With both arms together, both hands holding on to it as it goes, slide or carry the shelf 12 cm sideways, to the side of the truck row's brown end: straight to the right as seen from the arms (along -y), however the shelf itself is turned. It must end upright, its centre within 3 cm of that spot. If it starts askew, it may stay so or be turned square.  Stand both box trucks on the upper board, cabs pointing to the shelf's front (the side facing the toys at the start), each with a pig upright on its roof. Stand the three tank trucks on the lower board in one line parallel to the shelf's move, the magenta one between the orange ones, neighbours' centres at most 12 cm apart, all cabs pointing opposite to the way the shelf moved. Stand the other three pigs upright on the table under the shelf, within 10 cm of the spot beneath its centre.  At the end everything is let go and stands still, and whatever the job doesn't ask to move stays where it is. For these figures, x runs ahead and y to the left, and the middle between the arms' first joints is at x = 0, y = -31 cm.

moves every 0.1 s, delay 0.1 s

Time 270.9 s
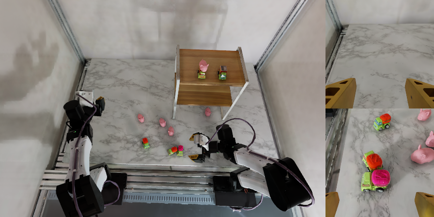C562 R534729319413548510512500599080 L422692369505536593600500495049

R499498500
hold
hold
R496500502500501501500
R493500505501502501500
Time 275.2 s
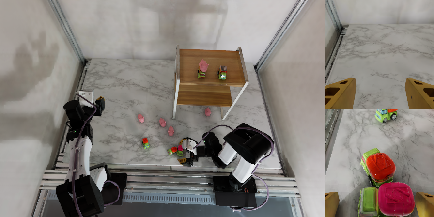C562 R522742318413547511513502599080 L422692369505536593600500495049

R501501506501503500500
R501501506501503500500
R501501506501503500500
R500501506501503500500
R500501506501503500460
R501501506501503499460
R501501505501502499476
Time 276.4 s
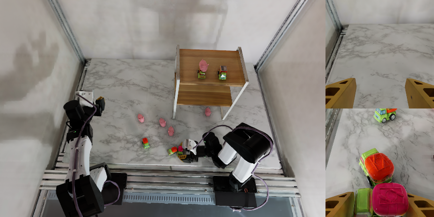C562 R522743318412547511514501599047 L422692369505536593600500495049

R501451509498504496490
R502436511498505496490
R508451517495516492490
R514477522489527488490
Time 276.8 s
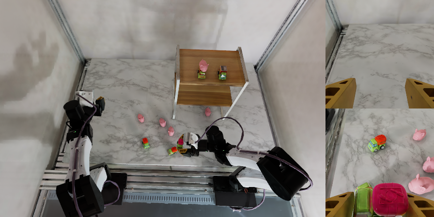C562 R520721323411542518517494598047 L422692369505536593600500495049

R519503526484536484490
R519506531486540485490
R521493537492543489490
R523482540498544494490
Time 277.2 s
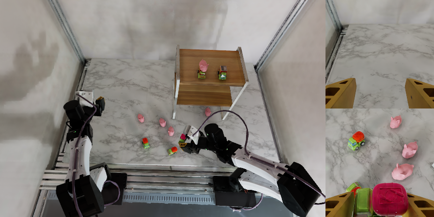C562 R524720328425556535544502590047 L422692369505536593600500495049

R526474539501545496490
R529470536503546498490
R532464532506546500490
R537461530509546502490
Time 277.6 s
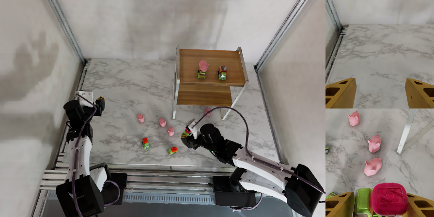C562 R529717334444562555571501571047 L422692369505536593600500495049

R542460525511546503490
R545460522512545503490
R544458517515542504490
R543456513517539505490
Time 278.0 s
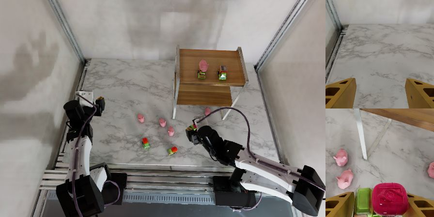C562 R538710340470558575592497539047 L422692369505536593600500495049

R536450522518534507490
R530444534519530509490
R519450546515520508490
R510460553511512506490
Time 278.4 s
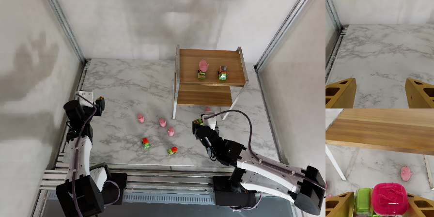C562 R546700343492548588599498510047 L422692369505536593600500495049

R506469546508507504490
R501473537507503503490
R498484518505500502490
R497495505502499500490
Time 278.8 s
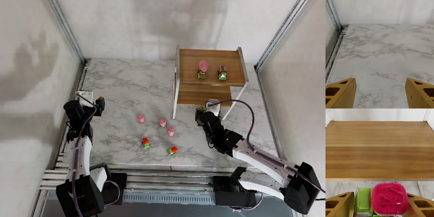C562 R551695357503543590600500497047 L422692369505536593600500495049

R497496500
R499496501
R500496502
R500496502
R500496502
R500496502
R500496502
R500496502
R500496502
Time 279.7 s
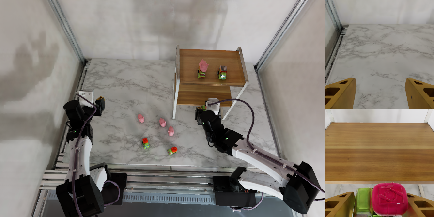C562 R551695358502543590600500497047 L422692369505536593600500495049

R500496501
R500497501
R501497501
R501497501
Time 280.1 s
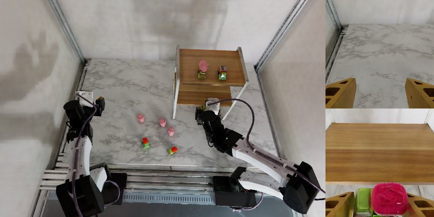C562 R551694358502543590600499498047 L422692369505536593600500495049

R501498501
R501498501
R501498501
R501498501
R501498501
R501498501
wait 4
R500498509502500501490
R498497518503499502490
R495492530506499504490
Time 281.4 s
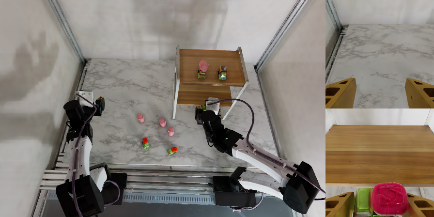C562 R551694359502541591600500498047 L422692369505536593600500495049

R493486539507498506490
R492487542507498506490
R492486542507497506490
R493492537505497505490
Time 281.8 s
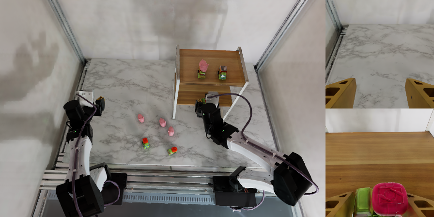C562 R552695369504539592600501495047 L422692369505536593600500495049

R495498531503497503490
R494500522502497502490
R493500515501497502490
R493497510501498502490
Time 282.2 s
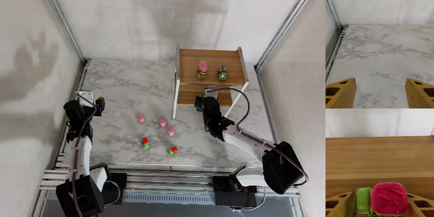C562 R553698377505539592600500495047 L422692369505536593600500495049

R494495508
R496502502499498501490
R498510496497498499490
R498509496497498499490
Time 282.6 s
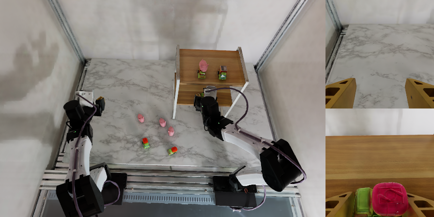C562 R552699378504539592600500495047 L422692369505536593600500495049

R498509496497498499490
R499509497497498500490
R500509497497498499490
R499509497497498499490
R498509496497498500490
R498509497497498500490
R499509497497498500490
R499509497497498500490
R498509496497498500490
R498509496497498500490
R498509497497498500490
R499509497497498500490
R499509497497498500490
R498509496497498500490
R498509496497498500490
R498509497497498500490
R499509497497498500490
R499509497497498500490
R498509496497498500490
R498509496497498500490
R498509497497498500490
R499509497497498500490
R499509497497498500490
R498509496497498500490
R498509496497498500490
R498509497497498500490
R499509497497498500490
R499509497497498500490
R498509496497498500490
R498509496497498500490
R498509497497498500490
R499509497497498500490
R499509497497498500490
R498509496497498500490
R498509496497498500490
R498509497497498500490
R499509497497498500490
R499509497497498500490
R498509496497498500490
R498509496497498500490
R498509496497498500490
R499509497497498500490
R499509497497498500490
R499508497497498500490
R498507497497498500490
R499507497497499500490
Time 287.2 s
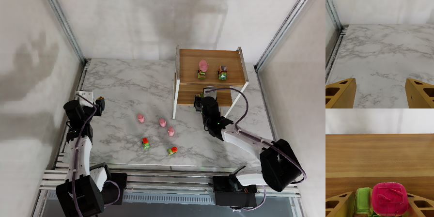C562 R552700378504539592600500496046 L422692369505536593600500495049

R499507497
R499507497
R500507498
R500507498
R499506498
R499506498
R499506498
R499505498
R499505498
R499505498
R499505498
R499505498
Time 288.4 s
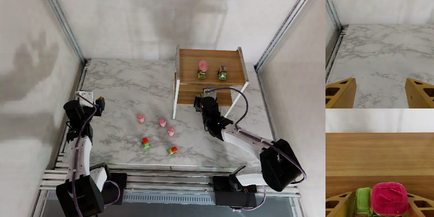C562 R552700377504540591600500496046 L422692369505536593600500495049

R499505498
R500505499
R500504499
R499504499
R499504499
R499504499
R500504499
R499504499
R499504499
R499504499
R499504499
R499504499499499500515
R499504499499499500515
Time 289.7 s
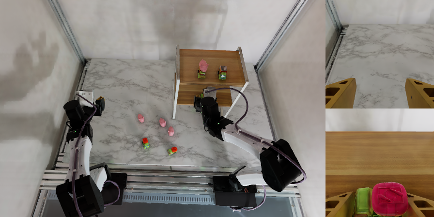C562 R552700377503541591600499496048 L422692369505536593600500495049

R500503499499499500511
R500503499
R500503499
R500503499
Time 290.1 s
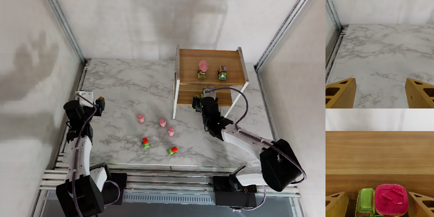C562 R552700377503541591600500497060 L422692369505536593600500495049

R501503499
R501503499
R501503499
R501502499
R501502499
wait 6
R504498485499502499500
R508497470497504498500
R509486451498505498500
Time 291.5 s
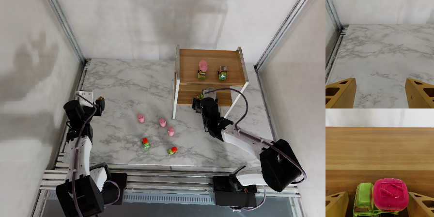C562 R552702376503543590600499497060 L422692369505536593600500495049

R508478437500505499500
R493484439501502501500
R481497445501500502500
R469520455498497501505
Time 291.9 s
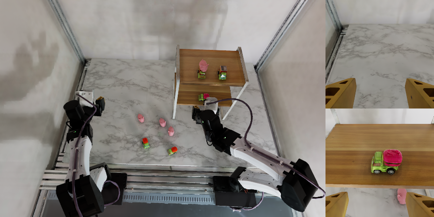C562 R547695358498542591600502501060 L422692369505536593600500495049

R463532461497495501505
R464536464498495501508
R464535463499494502506
R465530459501494504508
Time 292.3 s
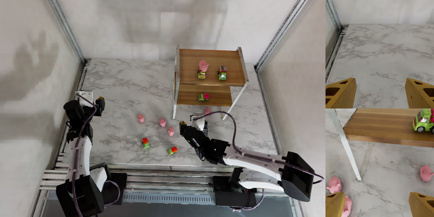C562 R533707343487548587599501514069 L422692369505536593600500495049

R467527457503493505505
R473525456505494505508
R480523455507495504505
R486518461507496504500
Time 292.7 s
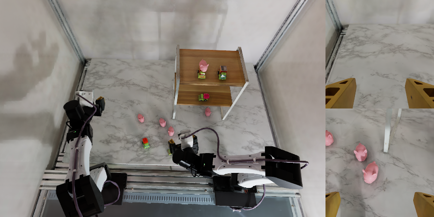C562 R521720327475551583596499529078 L422692369505536593600500495049

R489514466507496504500
R494509477506498504500
R496506483505499503500
R498502490503500503500
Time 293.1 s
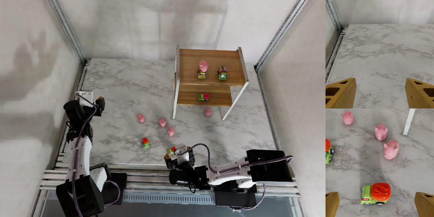C562 R517728314467549581592498539080 L422692369505536593600500495049

R498501494501500502500
R499499498
hold
hold
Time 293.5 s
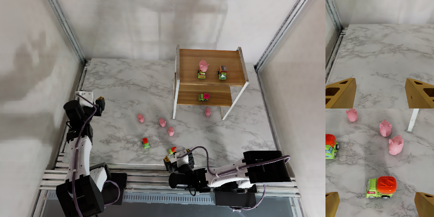C562 R516729312466549580592499540080 L422692369505536593600500495049

hold
hold
R500498500
R500497501
R500496501
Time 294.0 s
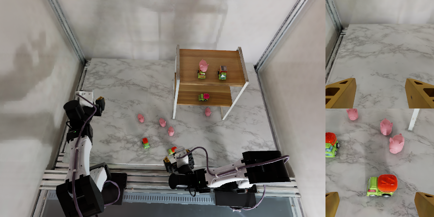C562 R516730312466550580592499540080 L422692369505536593600500495049

R500497502
R500497502
R500497502
R501496502
R501496502
R500497502
R500497501
R496500505501501502500
R493502509501500503500
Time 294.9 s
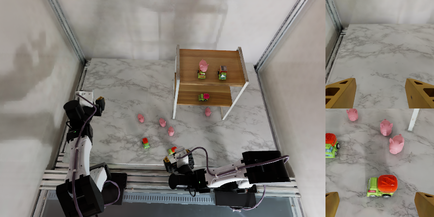C562 R516730312466549580592499540080 L422692369505536593600500495049

R491508515501501503500
R492513520501501502500
R494518520501501501500
R494519516500500501500
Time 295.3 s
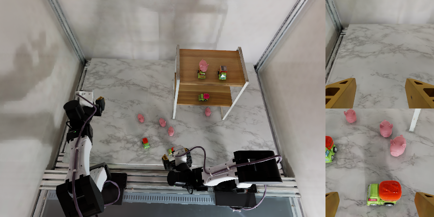C562 R514733316467547582593501537080 L422692369505536593600500495049

R494516511
R494514508499499501500
R496512506
R497512505
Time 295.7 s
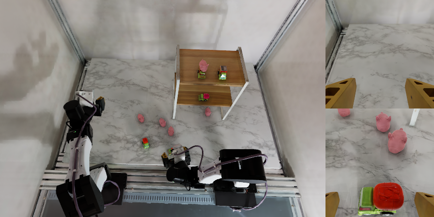C562 R514739319468547582593500536080 L422692369505536593600500495049

R499510504499499500500
R500509503
R500505503
R500503503
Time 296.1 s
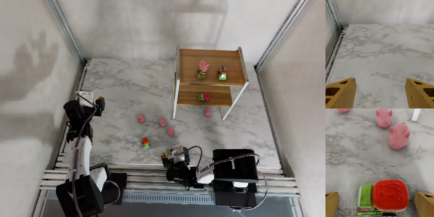C562 R513742319468547582593501536080 L422692369505536593600500495049

R501502503
R501503503
R501503503
R501503502
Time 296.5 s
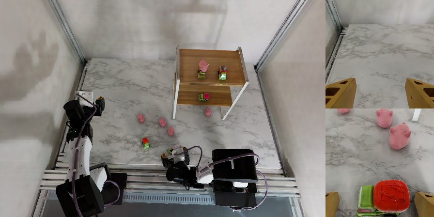C562 R513742320467546582593502536080 L422692369505536593600500495049

R502503502499499497500
R502503502499499497500
R502503502499499497500
R502503502499499497500
R502503502
R502503502
R501503501
R501502500
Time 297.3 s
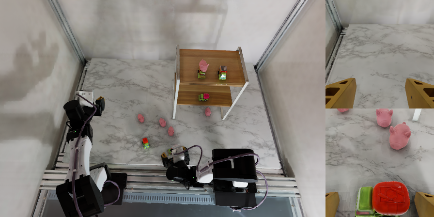C562 R513742320467547582593501537080 L422692369505536593600500495049

hold
hold
hold
hold
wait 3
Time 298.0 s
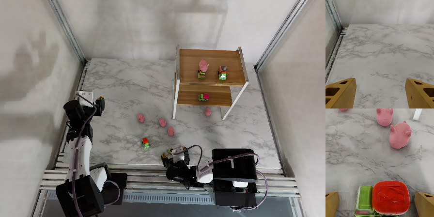C562 R513742320467548581593500537080 L422692369505536593600500495049

hold
hold
R500500501500500500460
R500500501500500500460
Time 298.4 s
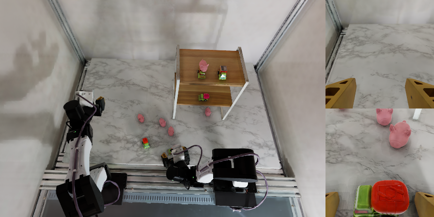C562 R514743320468548581593500537070 L422692369505536593600500495049

R500500500500500500477
R499500500500500501491
R499499500500500501491
R499500500500500501491
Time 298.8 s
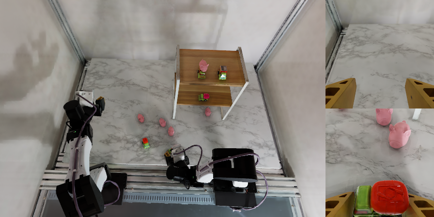C562 R514743320468548581593499537047 L422692369505536593600500495049

R497482500501500500490
R494464500
R495440502
R493422503
R495421519502506503490
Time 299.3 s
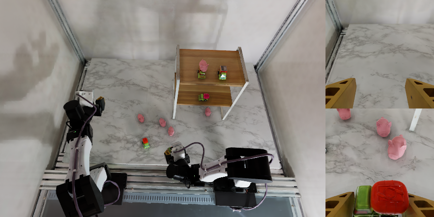C562 R513732320467548582593500537046 L422692369505536593600500495049

R498430534502512501490
R512448547503518496490
R524458550504522493493
R541463538504521493493
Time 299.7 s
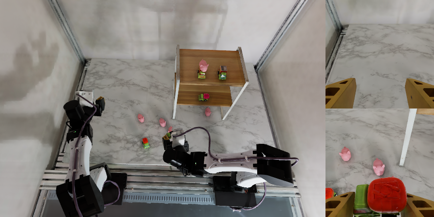C562 R512711332476545586597504525044 L422692369505536593600500495049

R549462527504520494493
R548456527504517499490
R542446534506515504490
R524451543506510507490
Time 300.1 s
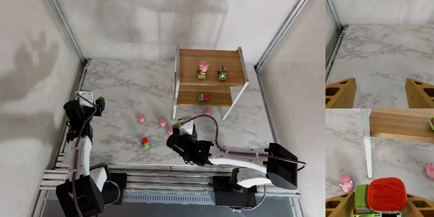C562 R526703342496546589600496506044 L422692369505536593600500495049

R507460545506504506490
R496472537505500506490
R490478529505499507490
R491488516503499505504
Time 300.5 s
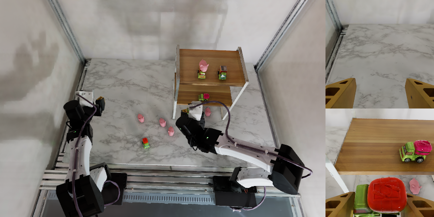C562 R534695355505543590600497496044 L422692369505536593600500495049

R493494507502499503500
R493492503503499503490
R493491503503499504490
R493491503503499504490
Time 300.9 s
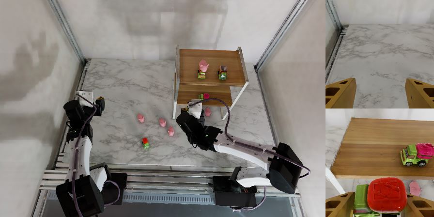C562 R534696357505544590600495496044 L422692369505536593600500495049

R493491503503499505490
R493490503503499505490
R493491503503500505490
R494490503503500505490
R494490503503500505490
R494490503503500505504
R494490503503500505490
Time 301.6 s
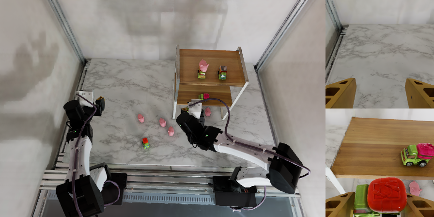C562 R534696357505544590600495497044 L422692369505536593600500495049

R494490503503500505493
R494491503503500505493
R494491503503500505493
R495493502502500503490
